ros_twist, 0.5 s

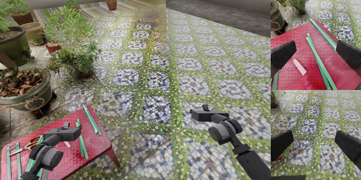R 613 -402 183, 72 -3 -69, -3 -100 0, 86. L 554 392 131, 72 0 -70, 1 -100 0, 86. Base. Head 0 45. Camera 151 -2 868, 70 0 -72, -2 -100 -2

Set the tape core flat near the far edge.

right_twist: {linear: {x: 0.000, y: 0.000, z: 0.000}, angular: {x: 0.00, y: 0.00, z: 0.00}}
right_gripper: {position: 0.086}
left_twist: {linear: {x: 0.000, y: 0.000, z: 0.000}, angular: {x: 0.00, y: 0.00, z: 0.00}}
left_gripper: {position: 0.086}
cmd_vel: {linear: {x: 0.049, y: -0.004}, angular: {z: -0.086}}
head: {pan: 0.00, tilt: 0.00}
